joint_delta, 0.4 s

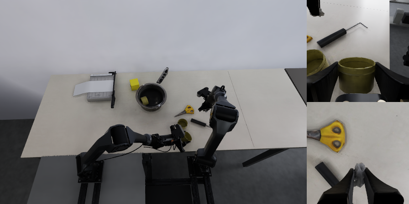R joints -17 108 -65 11 47 -56, 342 -397 72, 11 9 -99, 50 -87 -2, 17. L joints -72 129 -70 -3 -25 5, 158 -244 55, 25 -82 -51, -96 -28 -2, 60. Camera -191 -31 1031, 53 -3 -85, -5 -100 0

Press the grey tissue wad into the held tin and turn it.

R502593467408492473483 L498510492510490484461
